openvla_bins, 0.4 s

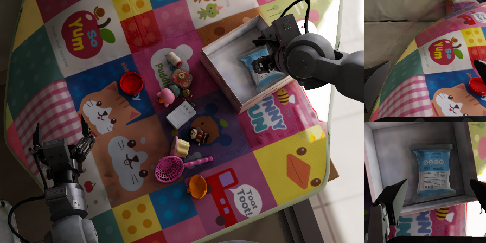R 222 -160 1236, -8 -12 99, 92 -39 2, 76. L -277 -6 1106, -20 -84 51, 98 -20 5, 98. Camera 1280, 0 -29 -96

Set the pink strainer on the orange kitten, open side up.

125 134 129 130 125 120 95 128 128 128 128 128 128 255
